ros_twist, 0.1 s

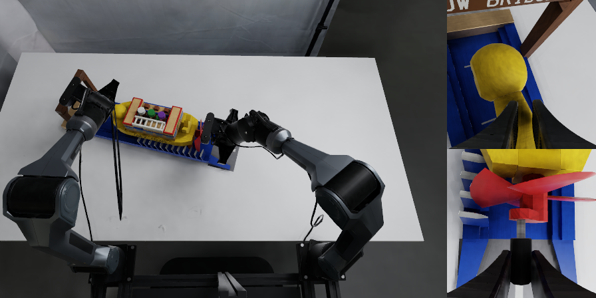R 341 -3 88, 25 37 -89, 96 -24 17, 16. L 447 357 125, 53 33 -78, 78 -55 30, 12. Camera -6 2 851, 38 -2 -92, -1 -100 2

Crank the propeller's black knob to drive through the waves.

right_twist: {linear: {x: 0.037, y: 0.002, z: -0.004}, angular: {x: -0.04, y: 0.04, z: 0.00}}
right_gripper: {position: 0.000}
left_twist: {linear: {x: 0.005, y: 0.015, z: 0.004}, angular: {x: 0.00, y: 0.00, z: 0.00}}
left_gripper: {position: 0.012}
